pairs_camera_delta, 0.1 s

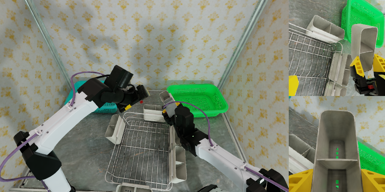R 140 61 739, -10 -48 87, 84 -51 -18, 51. L -33 21 657, 47 16 87, 80 -50 -34, 90. Camera 810, 0 -70 -72

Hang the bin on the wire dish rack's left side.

R: position x=-17 y=-1 z=-20 rotation rx=+4.0 ry=+0.0 rz=+2.3 grip=-41 | L: position x=+1 y=+5 z=+12 rotation rx=-4.9 ry=-1.6 rz=-0.6 grip=+1
